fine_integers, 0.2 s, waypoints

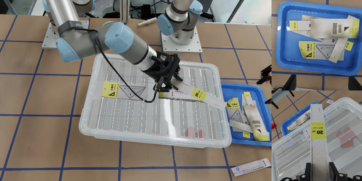R 524 204 274, 5 72 -69, 80 -44 -40, 34. L 533 577 224, 0 0 -100, 100 1 0, 88. Camera 870 7 830, -49 6 -87, 2 100 6
52395,20398,27446,-21529,-10544,-5115,3427,53293,57712,22421,-22127,-22240,11,8765

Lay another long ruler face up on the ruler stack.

52268,20362,24118,-19137,-16765,-7113,49,53283,57742,22439,-22114,-22228,-15,8736
